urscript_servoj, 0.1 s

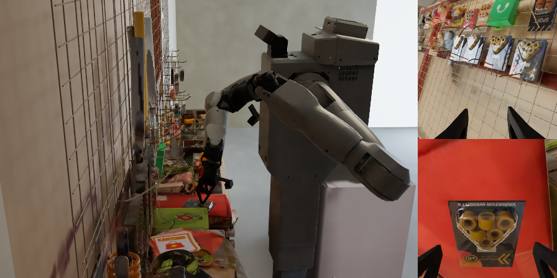R joints -53 -46 94 122 45 -15 82, 358 -82 126, 14 -7 -99, 39 92 -1, 90. L joints -41 68 71 -149 -51 -54 13, 326 217 623, 56 -69 -45, 66 71 -27, 38. Camera 531 1802 1078, -9 -93 -34, -100 10 0
servoj([-0.9297, -0.8070, 1.6364, 2.1279, 0.7908, -0.2661, 1.4272]) # right
rq_move(1) # right
servoj([-0.7105, 1.1781, 1.2348, -2.5949, -0.8848, -0.9504, 0.2219]) # left
rq_move(147) # left

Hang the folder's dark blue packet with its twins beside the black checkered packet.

servoj([-0.9252, -0.8108, 1.6234, 2.1097, 0.7479, -0.2434, 1.4140]) # right
rq_move(19) # right
rq_move(148) # left
